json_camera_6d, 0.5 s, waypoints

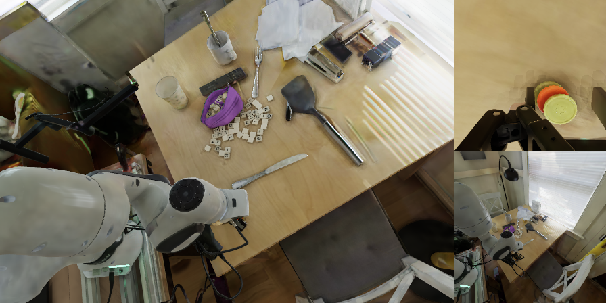R 18 197 862, 29 34 90, -73 -53 43, 57. Camera 868, -29 -33 -90
{"arm": {"position": [0.018, 0.197, 0.862], "rotation": [-0.616, 0.782, -0.094, -0.733, -0.526, 0.432], "gripper": 0.057}}

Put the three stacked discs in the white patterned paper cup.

{"arm": {"position": [0.030, 0.196, 0.869], "rotation": [-0.607, 0.790, -0.087, -0.738, -0.520, 0.430], "gripper": 0.058}}
